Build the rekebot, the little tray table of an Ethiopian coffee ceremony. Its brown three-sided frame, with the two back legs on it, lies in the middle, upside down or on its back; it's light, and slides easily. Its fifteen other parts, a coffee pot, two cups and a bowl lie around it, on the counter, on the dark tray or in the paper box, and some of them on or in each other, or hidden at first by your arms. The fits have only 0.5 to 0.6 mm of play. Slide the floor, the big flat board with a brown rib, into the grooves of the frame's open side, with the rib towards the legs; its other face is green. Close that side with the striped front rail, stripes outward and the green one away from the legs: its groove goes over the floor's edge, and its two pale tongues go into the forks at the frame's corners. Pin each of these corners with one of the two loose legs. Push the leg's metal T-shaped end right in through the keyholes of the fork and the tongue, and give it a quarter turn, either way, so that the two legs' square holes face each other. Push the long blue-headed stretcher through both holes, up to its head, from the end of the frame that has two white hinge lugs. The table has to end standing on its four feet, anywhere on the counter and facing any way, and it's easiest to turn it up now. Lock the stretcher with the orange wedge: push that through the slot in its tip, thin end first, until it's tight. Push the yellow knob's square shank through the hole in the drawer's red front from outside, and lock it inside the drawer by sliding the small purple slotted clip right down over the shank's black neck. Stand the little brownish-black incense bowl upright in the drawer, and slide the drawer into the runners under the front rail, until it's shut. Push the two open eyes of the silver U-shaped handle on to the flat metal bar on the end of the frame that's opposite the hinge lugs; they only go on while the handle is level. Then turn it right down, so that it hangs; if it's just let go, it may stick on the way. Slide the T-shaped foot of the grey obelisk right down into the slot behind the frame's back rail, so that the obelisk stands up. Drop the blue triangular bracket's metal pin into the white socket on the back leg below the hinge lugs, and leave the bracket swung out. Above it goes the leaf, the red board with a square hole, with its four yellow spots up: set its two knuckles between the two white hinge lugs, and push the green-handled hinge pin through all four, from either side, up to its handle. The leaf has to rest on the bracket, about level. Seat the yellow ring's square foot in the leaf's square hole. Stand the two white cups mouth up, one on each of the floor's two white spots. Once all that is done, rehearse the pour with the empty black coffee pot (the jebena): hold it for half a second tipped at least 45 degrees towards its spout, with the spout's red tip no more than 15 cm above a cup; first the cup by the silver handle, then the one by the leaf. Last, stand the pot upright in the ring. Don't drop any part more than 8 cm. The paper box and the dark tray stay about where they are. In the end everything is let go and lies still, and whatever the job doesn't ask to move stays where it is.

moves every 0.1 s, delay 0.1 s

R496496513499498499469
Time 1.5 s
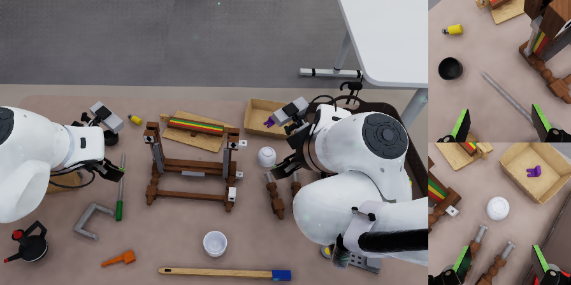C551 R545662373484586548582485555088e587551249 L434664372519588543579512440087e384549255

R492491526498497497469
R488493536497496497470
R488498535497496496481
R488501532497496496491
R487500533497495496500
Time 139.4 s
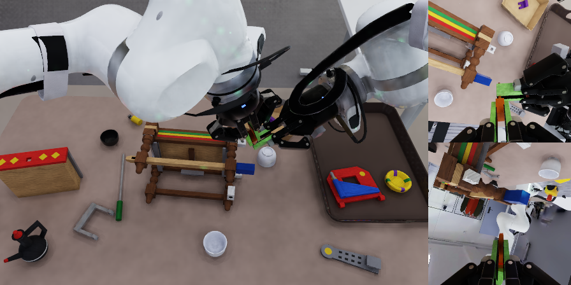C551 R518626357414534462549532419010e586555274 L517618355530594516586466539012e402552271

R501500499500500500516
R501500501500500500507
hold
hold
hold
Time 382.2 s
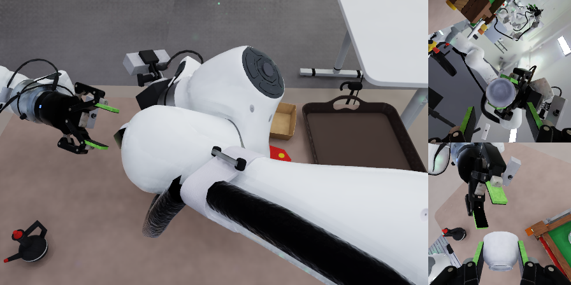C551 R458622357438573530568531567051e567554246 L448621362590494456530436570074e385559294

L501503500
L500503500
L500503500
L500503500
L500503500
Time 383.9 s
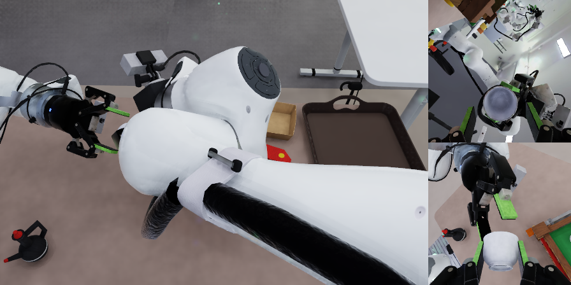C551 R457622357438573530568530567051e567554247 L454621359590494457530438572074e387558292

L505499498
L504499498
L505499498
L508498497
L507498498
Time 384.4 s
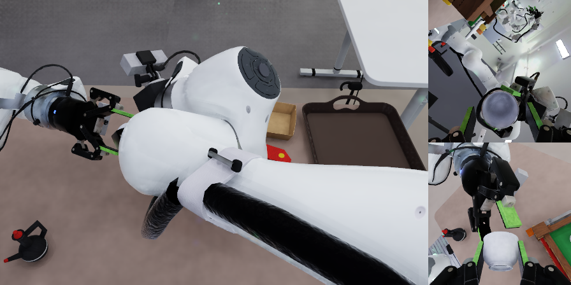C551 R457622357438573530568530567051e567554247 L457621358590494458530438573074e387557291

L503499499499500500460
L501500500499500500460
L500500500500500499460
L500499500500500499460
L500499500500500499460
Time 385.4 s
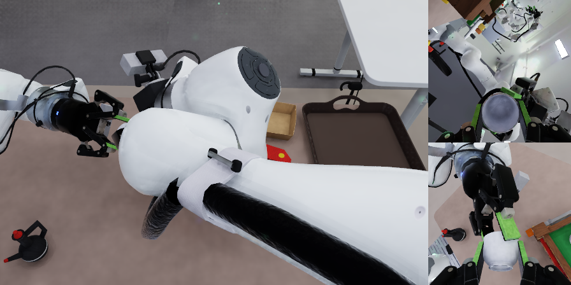C551 R457622357438573530568530567054e567554247 L458621358591493458529438573053e387557290

R501500500500500500511
hold
hold
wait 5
R506493497
R512486494
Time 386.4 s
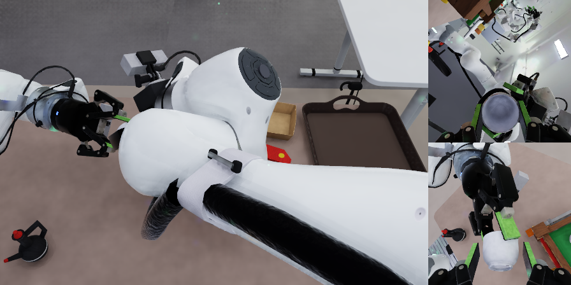C551 R458621357438573530568530567067e567555244 L458620357591493459529438573053e387557290

R516476491
R516473491
R525480496499500498516 L502500503506500502490
R532490499498499497515 L503501506511499504490
R531496501499499496513 L504500507511499505490
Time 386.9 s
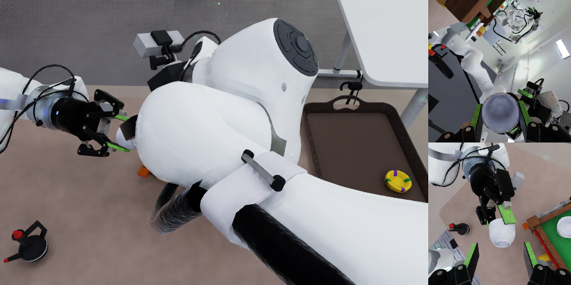C551 R468611354439574530568529567074e567556233 L458621358591497459529435570053e387556289

R530499502499499496500 L505502505510499504490
R533503502498500495500 L507504504511500504490
R537505503498500495500 L508502504511500504490
R523503502499499497500 L505500503507500503490
R521505502499499497500 L504502503507499503490
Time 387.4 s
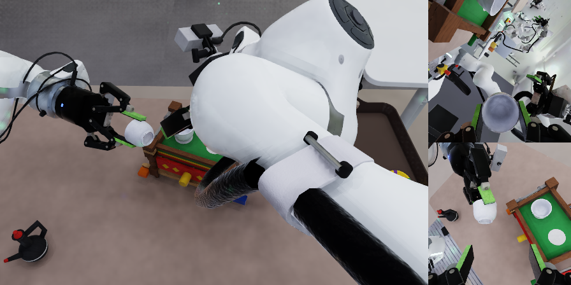C551 R484611355444578527569526567082e568557227 L462621361591512461534425556053e387554284

R528508504499500496500 L507503503510500503490
R538509505498500495500 L510502503512500504490
R523506502499499496500 L506501502507500503490
R521507502499499496500 L504503503506500503490
R527510504499500495500 L506503503509501503490
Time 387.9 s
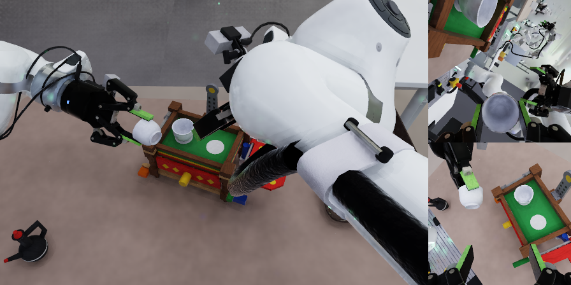C551 R497614356449582525570523567082e569557225 L465622362590522464538419544053e387553281

R537513506498500495500 L510502504512501505490
R522508504499500497500 L507501502507501503490
R521509503499499497500 L505502503506501503490
R527511503499499495500 L505504504509501503490
R537515505498500495500 L509503505512501505490
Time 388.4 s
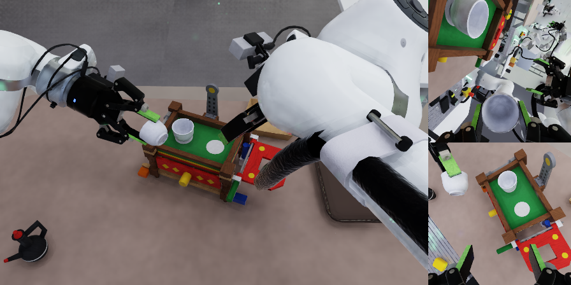C551 R511618358454586523571520568082e569557225 L468623364588533467543415530053e388552278

R522509503499500497500 L507501502507501503490
R520509502499499496500 L505503502506501503490
R527512503498499495500 L505505504509502504490
R536516505498500495500 L509503505511502505490
R522511505 L507501502506501503490
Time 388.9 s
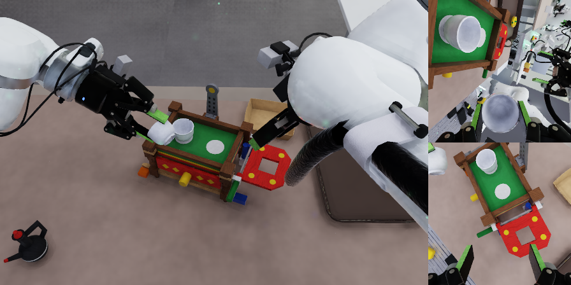C551 R526624359460590520572517568082e569557226 L472625365585545471550414513053e388551275

R519511503499499497500 L505503503506501503490
R526513504498499496500 L506505504509502504490
R535517506497500495500 L510503504511503505490
R521511505499500497500 L506502502506502504490
R519510504499499497500 L504503503506502504490
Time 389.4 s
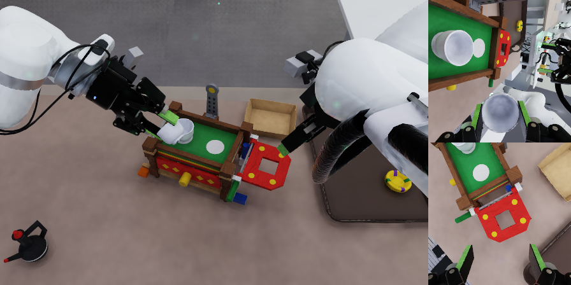C551 R540631361465592516572515568082e570556229 L476626367580555477556418498053e389551273

R526513504499499496500 L506504504509503504490
R536518506498500495500 L510503504511503505490
R521512504499500497500 L506502502506502504490
R519511504499499496500 L504503503506502504490
R526513504499499495500 L506504504508503505490
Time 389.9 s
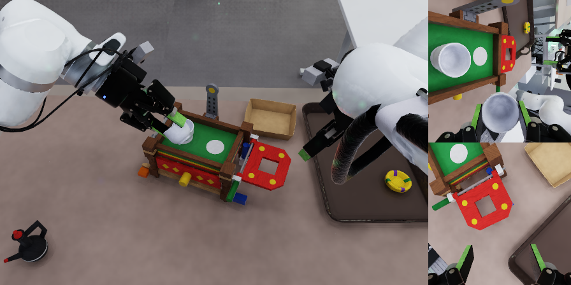C551 R551636362470594514572512568082e570555232 L479627368575563481561423484053e390551271

R535518506498499495500 L510504505510503506490
R522512505 L507502502506502503490
R520511504499500497500 L504502503506502503490
R526512504499500496500 L505504504508504505490
R535518505498500495500e509496516 L509504504510504507490
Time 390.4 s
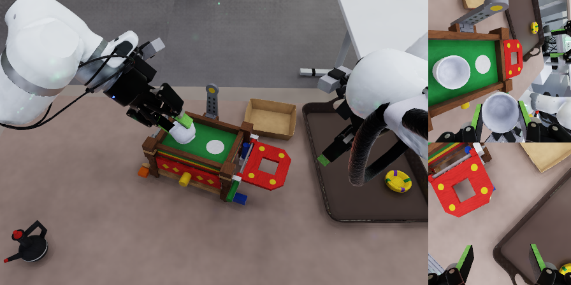C551 R564642363476596512572509569082e571554236 L482629370569571488566431470053e391551271

R522513506498499497500e509496514 L507502503505503504490
R519511505499499497500 L504503504505502504490
R525511505499499496500 L505504505507504505490
R536517505498499495500 L510504505509504507490
R522513505498499497500 L507504503505503504490
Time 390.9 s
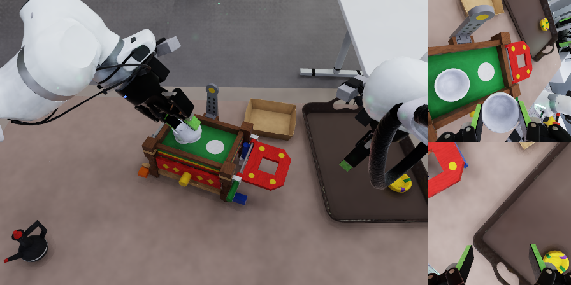C551 R579649364482598509572507569082e574553242 L486630371561579494569443456053e392551271

R520510505499500497500 L505504505505503504490
R526511505499499495500 L506504505507504506490
R535517505498499495500 L510503505509504507490
R522513506498500497500 L507503503505503504490
R520510506499500497500 L504504504505503505490
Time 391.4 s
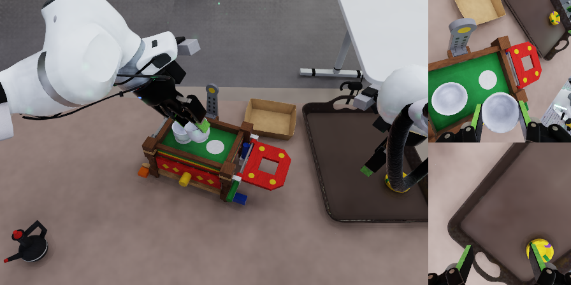C551 R593657366488599505571505570082e578552250 L490631373554584501570456444053e394551271

R526511504499499496500 L505504505507504507490
R535518505498499495500 L511503505508505507490
R523513505499499497500 L507504503505503504490
R519510506499499497500 L504505506505503505490
R525512504498499496500 L506504505507505507490
